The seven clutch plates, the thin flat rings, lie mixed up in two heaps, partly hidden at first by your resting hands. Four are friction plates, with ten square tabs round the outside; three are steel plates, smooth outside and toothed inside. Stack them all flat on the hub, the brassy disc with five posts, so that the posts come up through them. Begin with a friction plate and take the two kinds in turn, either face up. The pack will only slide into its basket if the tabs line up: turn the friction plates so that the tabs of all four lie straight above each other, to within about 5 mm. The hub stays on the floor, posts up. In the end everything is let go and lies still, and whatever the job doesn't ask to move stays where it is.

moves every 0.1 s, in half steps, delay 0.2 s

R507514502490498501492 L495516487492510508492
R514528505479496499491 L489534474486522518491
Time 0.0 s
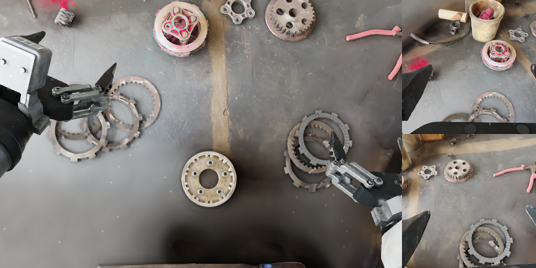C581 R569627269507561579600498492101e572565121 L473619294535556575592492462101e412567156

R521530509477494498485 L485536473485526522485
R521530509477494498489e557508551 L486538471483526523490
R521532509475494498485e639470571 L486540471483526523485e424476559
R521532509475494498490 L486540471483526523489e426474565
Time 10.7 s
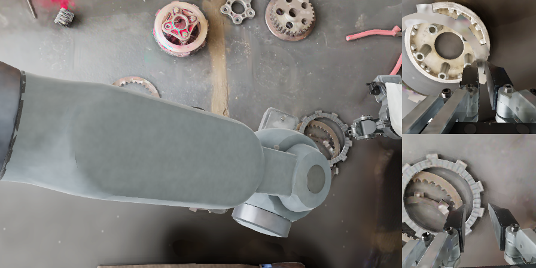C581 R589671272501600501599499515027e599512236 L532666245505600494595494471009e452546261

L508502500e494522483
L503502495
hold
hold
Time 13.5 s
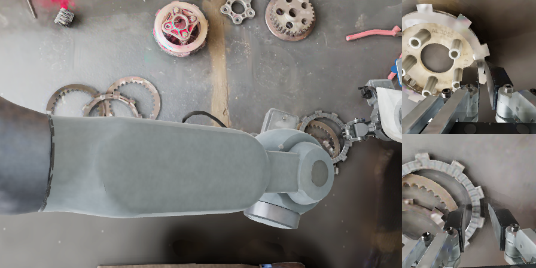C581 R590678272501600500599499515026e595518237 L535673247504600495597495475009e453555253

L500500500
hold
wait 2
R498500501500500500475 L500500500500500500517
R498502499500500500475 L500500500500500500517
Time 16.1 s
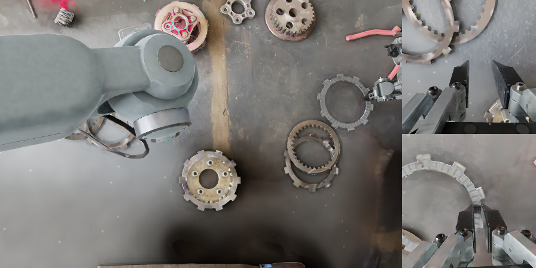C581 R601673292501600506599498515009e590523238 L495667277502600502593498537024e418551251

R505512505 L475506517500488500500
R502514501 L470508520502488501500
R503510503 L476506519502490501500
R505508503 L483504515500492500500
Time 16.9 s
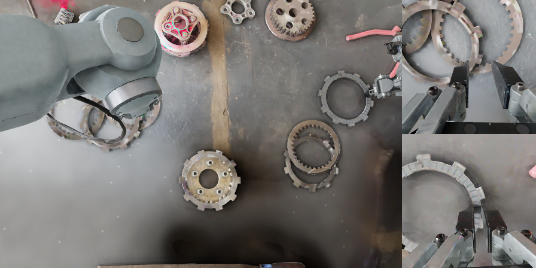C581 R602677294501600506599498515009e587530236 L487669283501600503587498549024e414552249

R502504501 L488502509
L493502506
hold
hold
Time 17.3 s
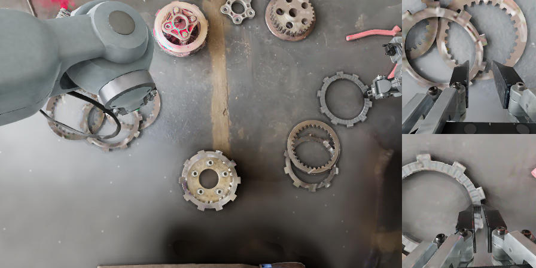C581 R602678294501600506599498515009e586532236 L485669285501600503586498551024e413552248

hold
R502498501501500498517
R501498502502500499517
R498498501500500500515
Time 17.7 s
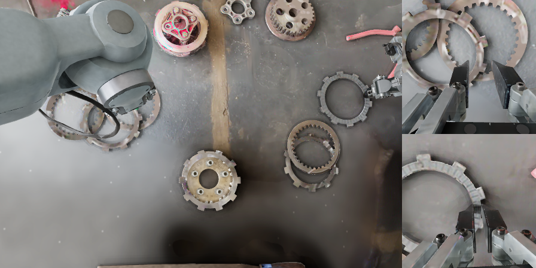C581 R602678294502600506599497516015e586532236 L485669285501600503586498551024e413552248

R502500499500500500505
hold
hold
hold
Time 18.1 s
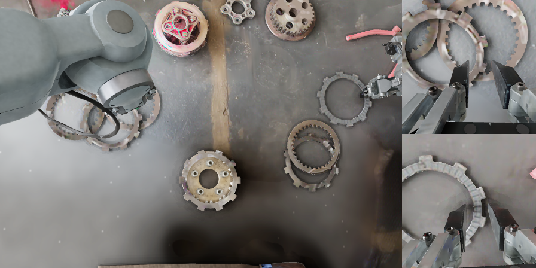C581 R602678294502600506599497515025e587531236 L485669285501600503586498551024e413552248

R501478498
R500456500
R486464495500486500500
R470486487498470501500
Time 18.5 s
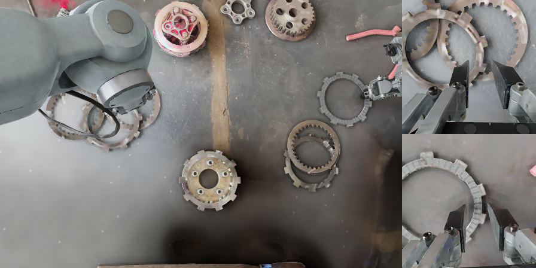C581 R603673294503600507598496517025e588526237 L485669285501600503586498551024e413552248

R459502471494462502500
R461500477496462501500
R464498480498462501500
R463498479498462501500
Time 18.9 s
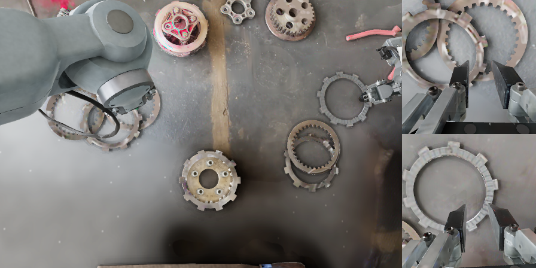C581 R597673290501600506592497539025e589520240 L485669285501600503586498551024e413552248

R463498477496462499500e501484504
R465498478496462499500e503486503
R460498482499464502500
R462498481498464501500
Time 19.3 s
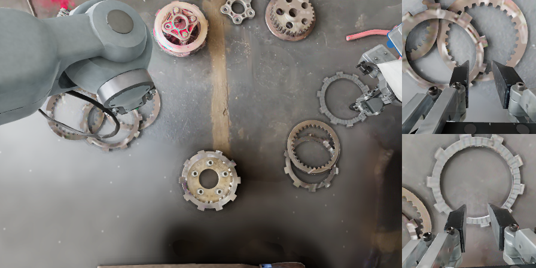C581 R592673285501600504578497563025e587516242 L485669285501600503586498551024e413552248

R463498479496462501500
R463498479496462501500e499490502
R470498481498466499500e506492498
R469498485498474501500
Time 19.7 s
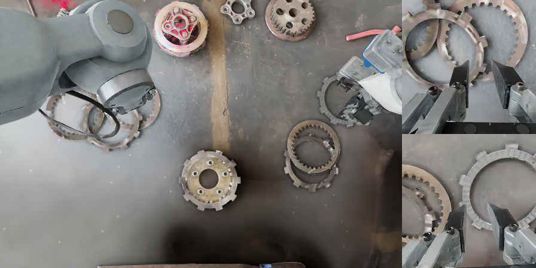C581 R586673279500600502555498583025e585514243 L485669285501600503586498551024e413552248

R475498490501478502500
R486498495500486500500
R492498494498490501500
R488498495500488500500e513500495
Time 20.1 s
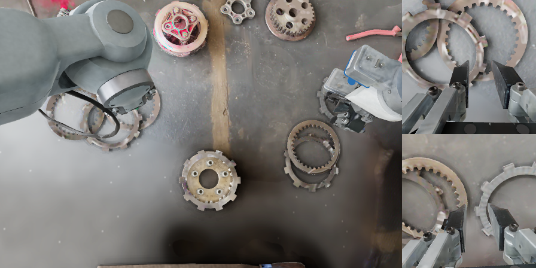C581 R582673277499600502544499590025e586513243 L485669285501600503586498551024e413552248

R486498493500484500500e514500492
R481500492498486501500
R483500490498486501500
R488500495500492500500
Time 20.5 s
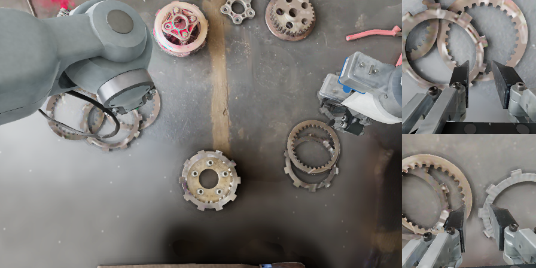C581 R581672276500600501535499594025e587513243 L485669285501600503586498551024e413552248

R497500497e513502493
R501498502e513504493
hold
hold
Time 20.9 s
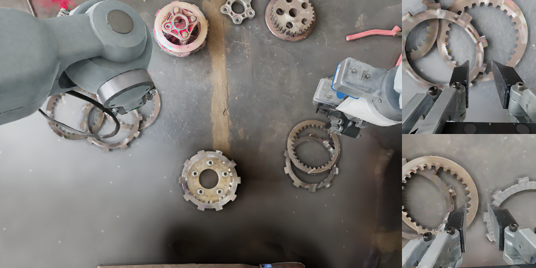C581 R579672276500600502532499595025e587513243 L485669285501600503586498551024e413552248

hold
hold
R497512497
R496522493498498501500
R497526495
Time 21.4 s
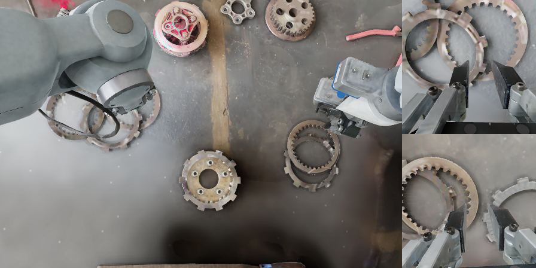C581 R579673275500600501532499595025e587514242 L485669285501600503586498551024e413552248

R499522502e507528488
R502516506e513524486
R499510504
R502504506502502499475
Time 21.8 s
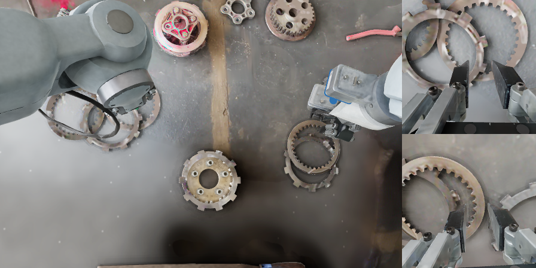C581 R579678274500600500531500595025e587518241 L485669285501600503586498551024e413552248

R503502503502500499475
R502502501500500500484
R502502501500500500491
R502484501500500500491e521490493
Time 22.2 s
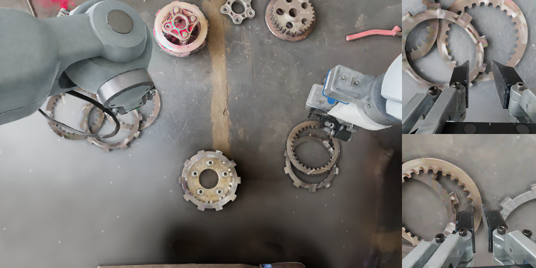C581 R579678274500600500531500595010e588519240 L485669285501600503586498551024e413552248

R501464502502500499491e531472492
R459444492501510502491
R416436481501514502491
R399460471499512504491
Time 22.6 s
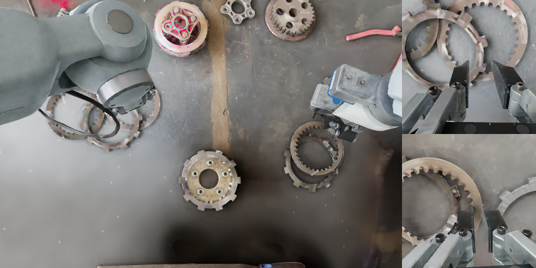C581 R578673274501600501534499594010e591516240 L485669285501600503586498551024e413552248

R413486469499512502491e503500497
R429500473500512500491e498514499
R426502476501512502491
R426502476501510502491
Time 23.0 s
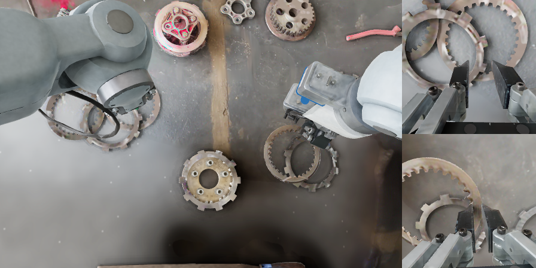C581 R559668268500600501544499590010e592513240 L485669285501600503586498551024e413552248

R426500476499510502491
R427500476499510502491
R428502477500510500491e471512514
R432502478500510500491e465508515
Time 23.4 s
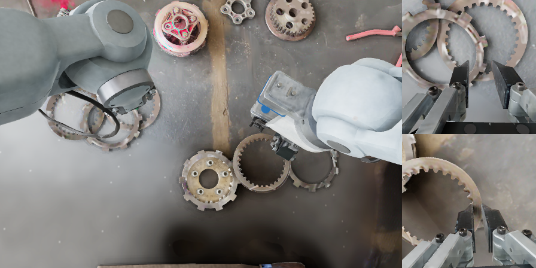C581 R547668264500600501550499586010e590515241 L485669285501600503586498551024e413552248

R457500484
R470500489500504500491
R467500492500506500491
R462500489501506502491e474500513
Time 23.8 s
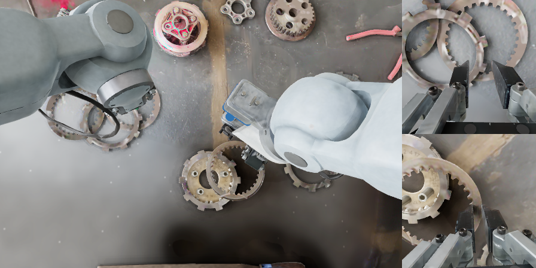C581 R538668261501600501555499583010e585517243 L485669285501600503586498551024e413552248

R471500491e473494515
R482500496500502500491
R485500500
R485500500
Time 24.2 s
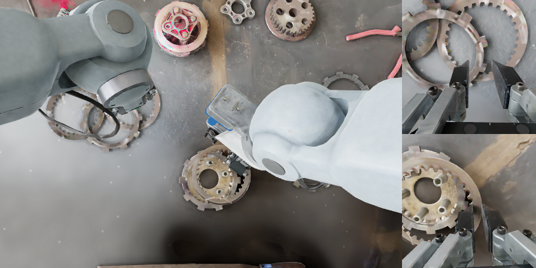C581 R531668259500600501558500581010e582517244 L485669285501600503586498551024e413552248

R483500498500502500491
R485500498e484496508
R485500498500502500491e482494509
R495498503
